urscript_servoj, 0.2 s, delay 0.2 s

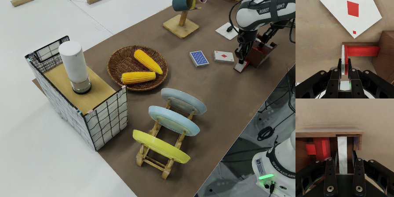R joints 10 -9 27 -145 7 137 37, 357 -99 67, 2 1 -100, -7 -100 -1, 35. L joints -31 3 -4 -127 -11 115 -23, 372 102 66, -30 1 -95, -6 -100 1, 14. Camera 246 960 732, 35 -45 -82, -72 -69 7
servoj([0.1778, -0.1636, 0.4645, -2.5281, 0.1154, 2.3938, 0.6404]) # right
rq_move(154) # right
servoj([-0.5394, 0.0491, -0.0636, -2.2237, -0.1940, 2.0130, -0.4041]) # left
rq_move(214) # left

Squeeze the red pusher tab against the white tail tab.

servoj([0.2102, -0.2701, 0.4760, -2.4513, 0.0668, 2.2230, 0.5784]) # right
rq_move(155) # right
servoj([-0.5707, 0.0823, -0.0756, -2.1917, -0.2044, 2.0150, -0.4562]) # left
rq_move(130) # left
